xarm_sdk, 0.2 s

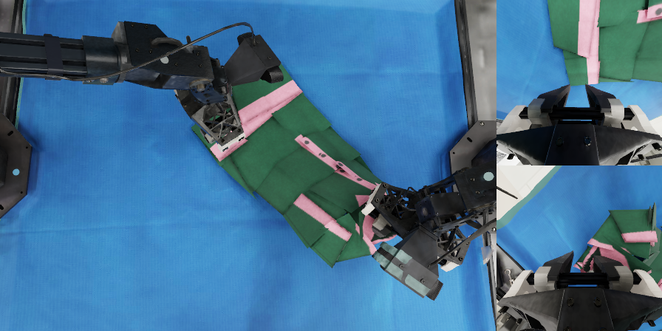R -118 -234 83, -24 18 -95, 58 82 0, 34. L 86 60 64, 0 -2 -100, -82 -57 2, 33. Camera -156 13 792, 22 -3 -98, 1 -100 3
right.set_servo_cartesian([-118.2, -234.0, 82.5, 179.7, -17.5, 144.8])
right.set_gripper_position(422)
left.set_servo_cartesian([86.1, 59.8, 64.1, 179.1, -0.9, -55.2])
left.set_gripper_position(421)

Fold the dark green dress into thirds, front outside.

right.set_servo_cartesian([-118.8, -234.9, 78.4, 179.8, -17.4, 144.2])
right.set_gripper_position(426)
left.set_servo_cartesian([82.1, 48.2, 67.3, 179.0, -2.6, -54.3])
left.set_gripper_position(428)
